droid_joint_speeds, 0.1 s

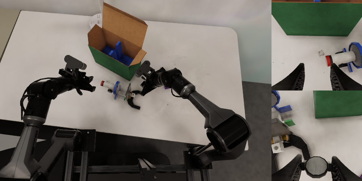R joints 31 96 -67 17 39 -32, 299 -11 122, 24 39 -89, 85 -53 -1, 38. L joints 2 55 -45 -16 51 31, 256 246 214, 59 -25 -77, -39 -92 0, 32. Camera -23 2 878, 34 4 -94, 12 -99 0

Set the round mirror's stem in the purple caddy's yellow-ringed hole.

[-0.11, -0.01, 0.06, -0.15, -0.11, 0.31, 1.00, 0.00, 0.00, 0.00, 0.00, 0.00, 0.00, 0.68]
